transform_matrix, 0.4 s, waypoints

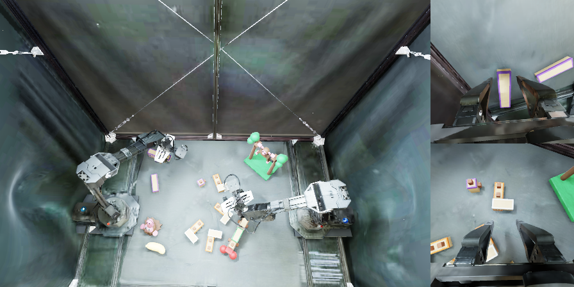R 88 -77 81, 58 27 -77, 42 -91 0, 45. L 292 249 59, 0 0 -100, -94 33 0, 51. Camera -223 8 1241, 45 -1 -89, 1 -100 2
right matrix: 0.700 0.421 0.577 0.088 0.326 -0.907 0.266 -0.077 0.635 0.002 -0.772 0.081; gripper: 0.045
left matrix: -0.328 -0.945 -0.005 0.292 -0.945 0.328 -0.003 0.249 0.005 0.003 -1.000 0.059; gripper: 0.051

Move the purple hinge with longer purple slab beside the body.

right matrix: 0.700 0.422 0.576 0.088 0.328 -0.907 0.265 -0.077 0.634 0.003 -0.773 0.081; gripper: 0.046
left matrix: -0.324 -0.946 -0.005 0.292 -0.946 0.324 -0.002 0.250 0.003 0.004 -1.000 0.048; gripper: 0.052
